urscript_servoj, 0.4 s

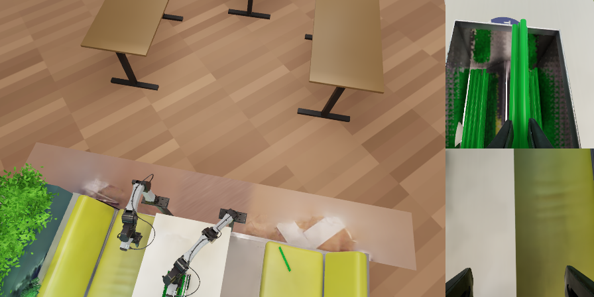R joints 5 84 95 -67 2 4, 356 -289 569, 57 0 -82, 0 -100 0, 68. L joints -31 146 150 -48 -16 -28, 576 11 455, 73 -12 -68, -1 -99 17, 13. Camera 407 311 2421, -41 -8 -91, -19 98 0
servoj([0.0795, 1.4595, 1.6664, -1.1731, 0.0425, 0.0689]) # right
rq_move(78) # right
servoj([-0.5467, 2.5464, 2.6123, -0.8444, -0.2841, -0.4971]) # left
rq_move(223) # left

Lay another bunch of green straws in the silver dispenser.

servoj([-0.5446, 2.5845, 2.4172, -0.7002, -0.2368, -0.5111]) # left
rq_move(225) # left
